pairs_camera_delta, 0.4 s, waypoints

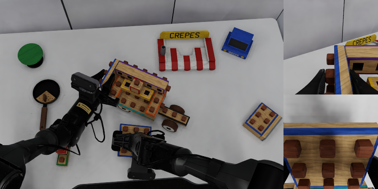R -19 137 877, -18 4 98, -98 -12 -18, 95. L -102 -55 880, 41 -70 58, 91 39 -17, 27. Camera 940, 0 -40 -92

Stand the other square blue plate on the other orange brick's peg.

R: position x=+19 y=+2 z=-79 rotation rx=+3.9 ry=-25.5 rz=+13.1 grip=-41 | L: rotation rx=+0.1 ry=+0.0 rz=+0.0 grip=-26
